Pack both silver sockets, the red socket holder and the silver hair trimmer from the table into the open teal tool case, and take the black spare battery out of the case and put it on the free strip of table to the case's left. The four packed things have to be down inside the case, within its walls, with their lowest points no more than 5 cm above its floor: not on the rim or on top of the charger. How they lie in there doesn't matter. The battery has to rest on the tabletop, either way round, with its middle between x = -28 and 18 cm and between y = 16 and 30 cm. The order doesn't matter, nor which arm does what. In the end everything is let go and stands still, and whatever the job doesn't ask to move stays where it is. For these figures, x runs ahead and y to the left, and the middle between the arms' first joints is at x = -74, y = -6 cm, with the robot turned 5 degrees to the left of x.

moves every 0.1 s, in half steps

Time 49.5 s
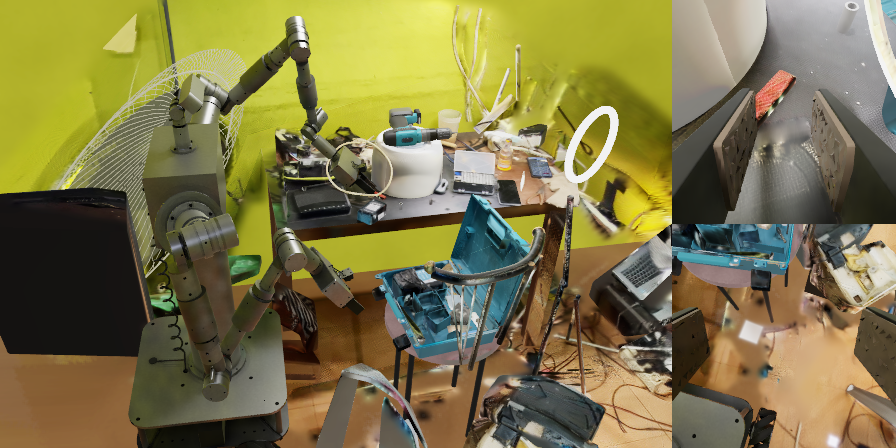C534 R510763552552582523540500408075e428778510 L531776710573567486483498401033e473641686

L498498502503504505514
L497498504
L499498504502502502500
L499500504501502504500
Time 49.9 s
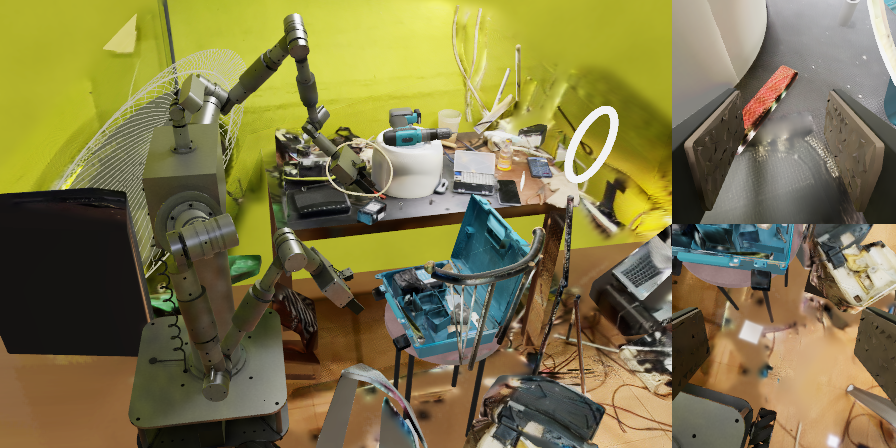C534 R510763552552582523540500408075e428778510 L531776711570570486481499402041e472639687

L499498504501502504500
L497498504502504502500
L497498504502504502500
L497500504
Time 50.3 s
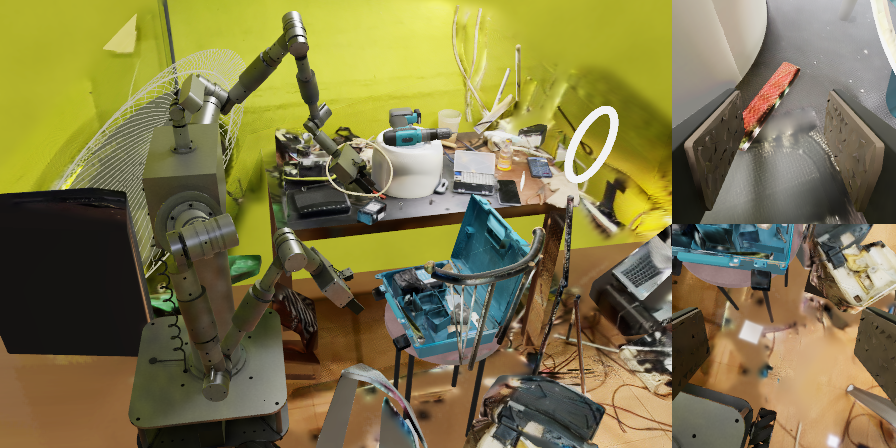C534 R510763552552582523540500408075e428778510 L530776712569571485479499402041e472638688

L497500504501502504500
L497500504
hold
hold
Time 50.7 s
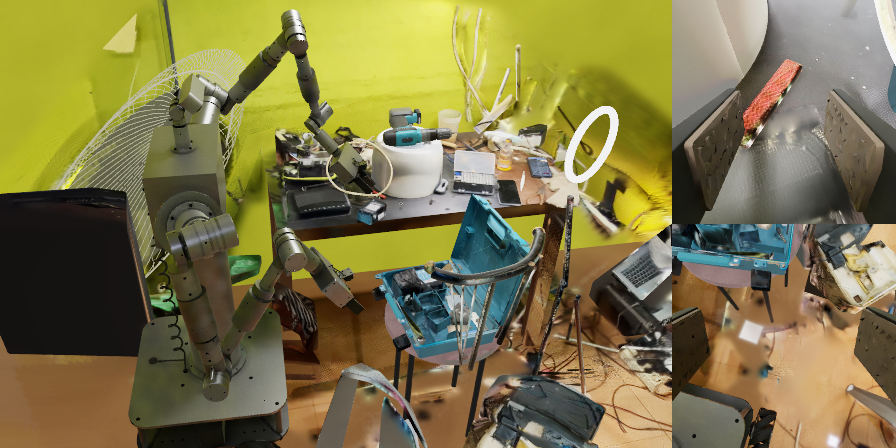C534 R510763552552582523540500408075e428778510 L530776712567572485478500402041e472637689

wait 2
L504502503504512499500
L507504507507524497500
L509506509507526497500
L505508509506526499500
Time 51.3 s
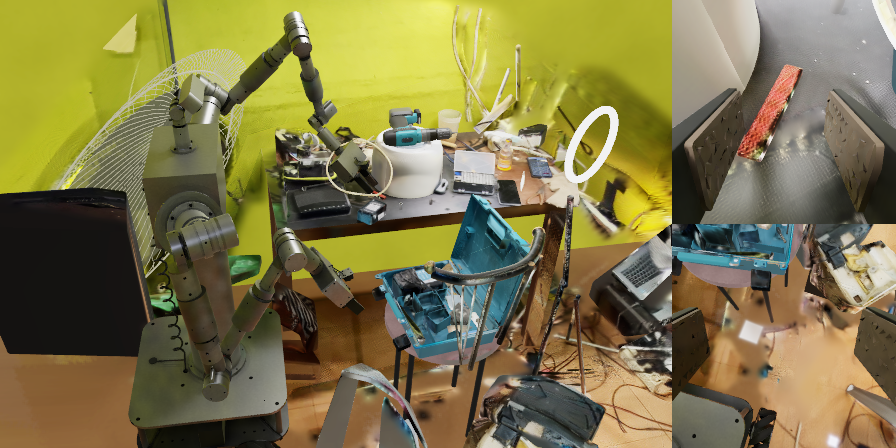C534 R510763552552582523540500408075e428778510 L532776713565572477462504407041e474640691

L505510505506522499500
L505512505505520497500
L504514503502510498500
L504514501
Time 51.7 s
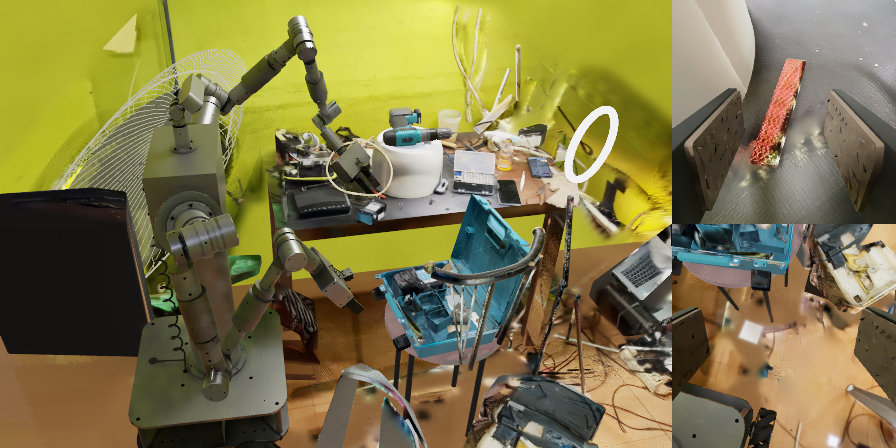C534 R510763552552582523540500408075e428778510 L533778714564572472452508412041e477644694

L504512499
L504514499
L502508500500500500466e506516489
L500502500500502500466e502510488
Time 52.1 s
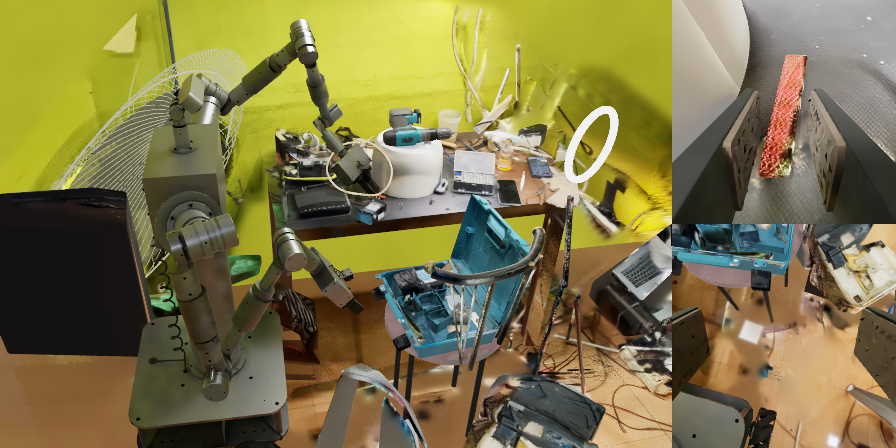C534 R510763552552582523540500408075e428778510 L534780714564572472452507412019e478646693

L500500500500502500484
L500500500500500500493
L500500500500500500494
L500500500500500500494
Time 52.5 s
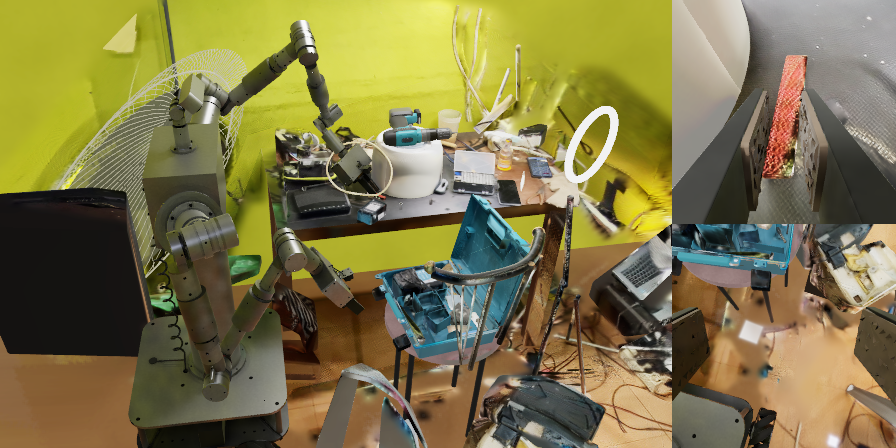C534 R510763552552582523540500408075e428778510 L534780714563572471452508413015e478646692

L494490499
L488480498
L486476498
L494484499
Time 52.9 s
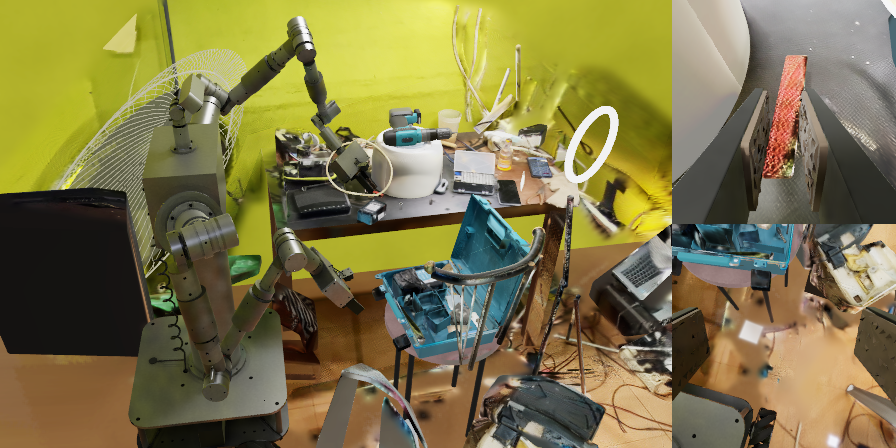C534 R510763552552582523540500408075e428778510 L532777714563572471452508413015e476643691

L494484497
L489478492
L489476490
L495484495e490492484
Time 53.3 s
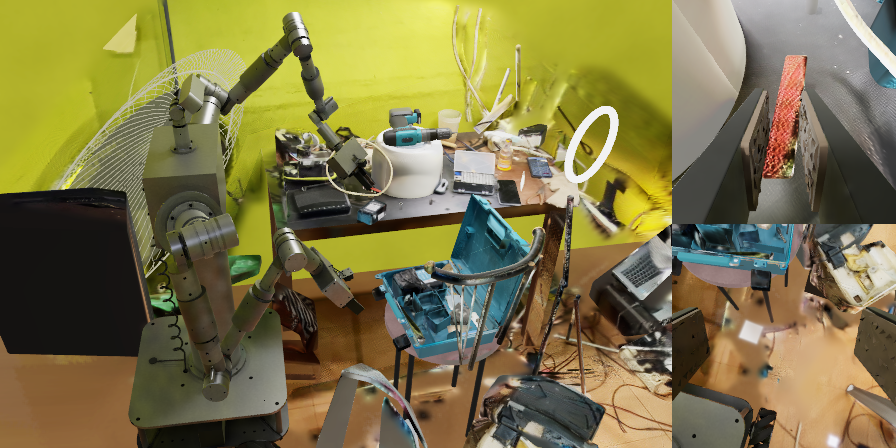C534 R510763552552582523540500408075e428778510 L530773713563572471452507413015e474639690

L495484495e488490484
L489480492
L489476490
L495486493
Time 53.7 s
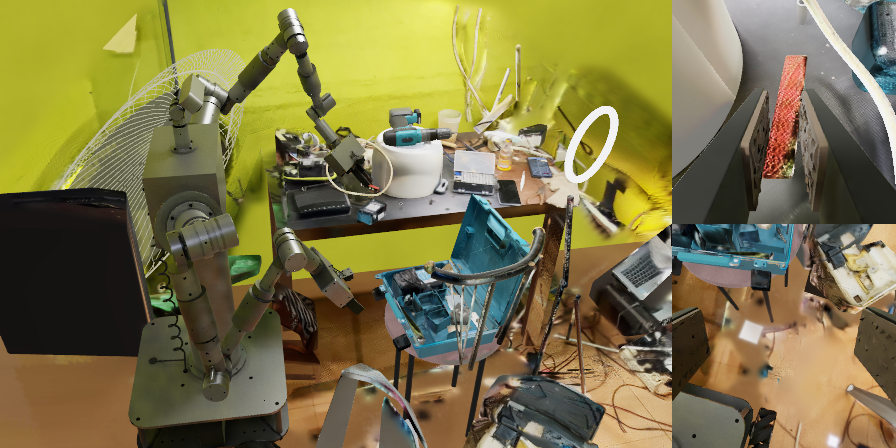C534 R510763552552582523540500408075e428778510 L528769711563572471452507413015e471636688

L495484493
L489478492
L489476490
L495486495
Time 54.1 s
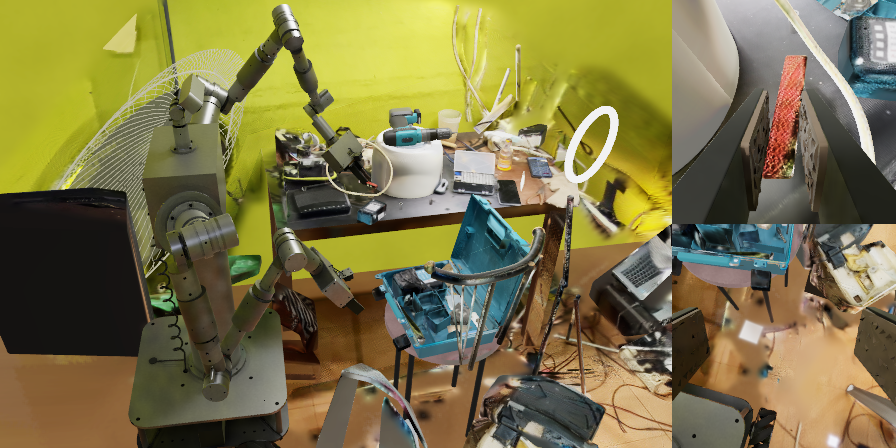C534 R510763552552582523540500408075e428778510 L526765710563572471452507413015e468633686

L500494498
hold
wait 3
L501492478e486490486
L501474419498500500490e448468454
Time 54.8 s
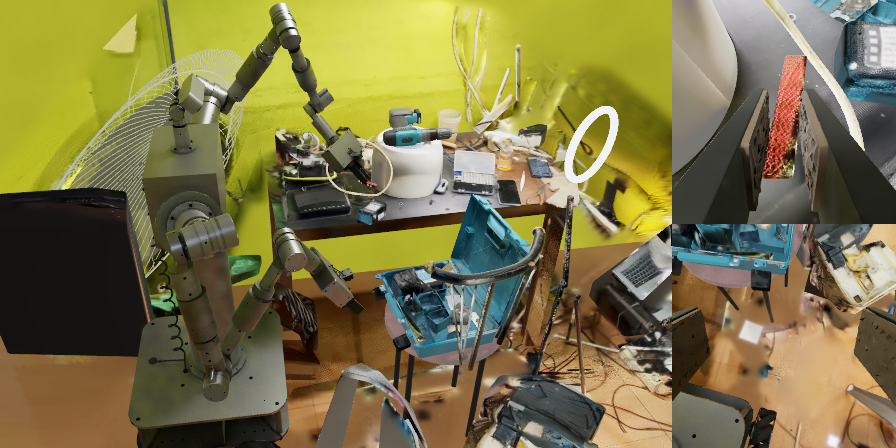C534 R510763552552582523540500408075e428778510 L526764706563572472453507412015e463630683

L492454368e407450426
L474448353e381446416
L465454376e381458427
L470470423502502498490e418476454
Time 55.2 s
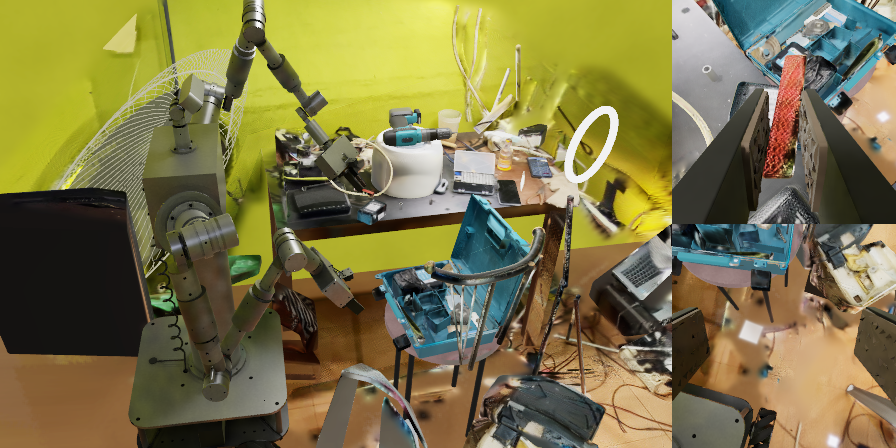C534 R510763551552582523540500408075e428778510 L520755679563572471452507413014e444621669

L488486470e462490483
L501494492
L500500500
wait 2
L504500499e502500502
L511502493496496501490e506502503
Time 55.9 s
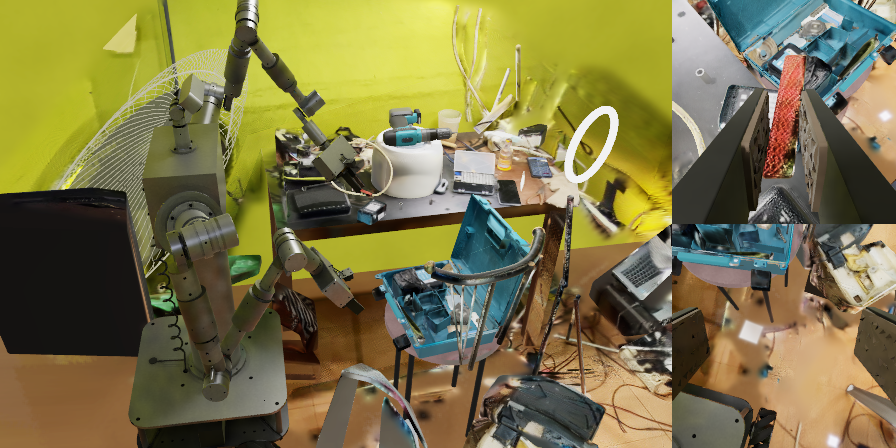C534 R510763551552582523540500408075e428778510 L520754677563572471453507412014e440620667

L518504486490492501490e512506502
L527504480484488500490e516510500
L534506473480484501490e520514499
L542508463475480503490e524516501
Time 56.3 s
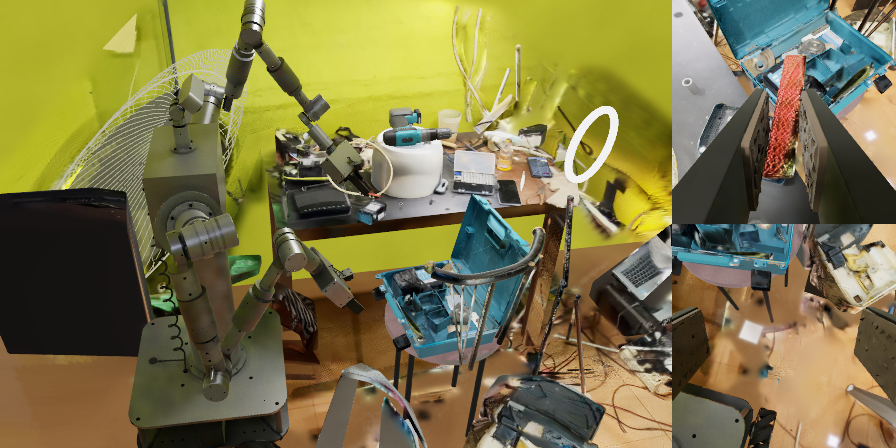C534 R510763551552582523540500408075e428778510 L527755672566568469463494407014e444623667

L547510456469478504490e530520502
L550512446465476503490e534526503
L553516441459470506490e538528503
L556518435452468507490e540532504
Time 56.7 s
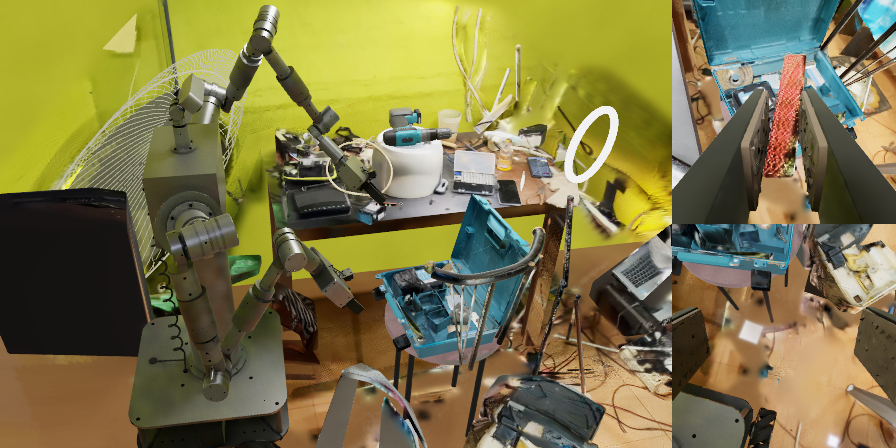C534 R510763551552582523540500408075e428778510 L539757660571560464483466408014e451628668

L556518429448466509490e542536504
L553522425441462514490e543538508
L554520419437460515490e545542508
L552520420431456516490e545546510
